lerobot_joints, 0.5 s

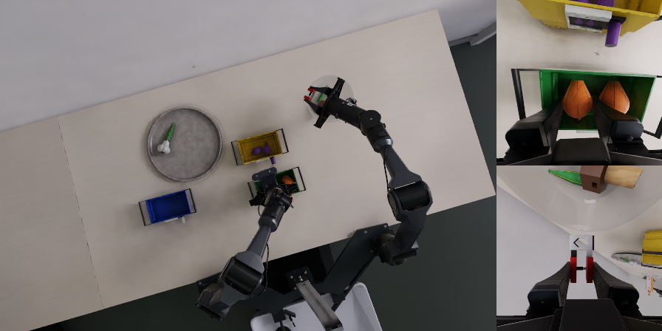R joints -6 123 -83 81 32 60, 549 -183 142, 66 53 -54, -72 65 -25, 37. L joints -48 120 -76 4 48 -54, 283 26 42, 10 1 -100, 8 -100 -1, 47. Camera 339 94 1481, 4 -1 -100, -28 -96 0
{"right_j1.pos": -5.5, "right_j2.pos": 122.7, "right_j3.pos": -82.8, "right_j4.pos": 81.3, "right_j5.pos": 31.5, "right_j6.pos": 60.3, "right_grip.pos": 37, "left_j1.pos": -48.0, "left_j2.pos": 119.6, "left_j3.pos": -75.6, "left_j4.pos": 3.9, "left_j5.pos": 48.3, "left_j6.pos": -53.8, "left_grip.pos": 48}

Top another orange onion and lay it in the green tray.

{"right_j1.pos": -5.5, "right_j2.pos": 122.7, "right_j3.pos": -82.8, "right_j4.pos": 81.3, "right_j5.pos": 31.5, "right_j6.pos": 60.3, "right_grip.pos": 35, "left_j1.pos": -48.0, "left_j2.pos": 120.0, "left_j3.pos": -74.8, "left_j4.pos": 4.0, "left_j5.pos": 46.8, "left_j6.pos": -53.4, "left_grip.pos": 63}
